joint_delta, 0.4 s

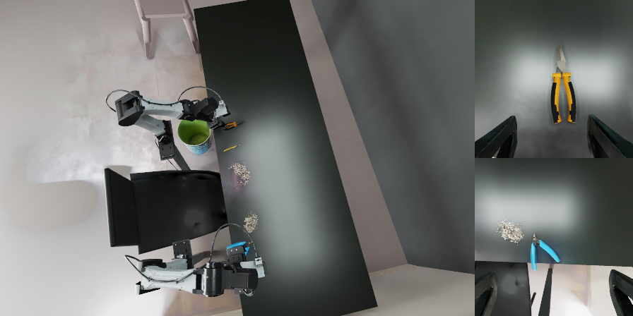R joints -12 77 97 -85 -6 -12, 270 -350 313, 45 1 -89, 2 -100 -1, 98. L joints 4 69 30 -12 -1 -1, 306 333 81, 62 6 -78, 9 -100 0, 63. Camera 249 -253 1360, 7 28 -96, 98 -21 1

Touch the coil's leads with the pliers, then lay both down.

L482553460604481478497
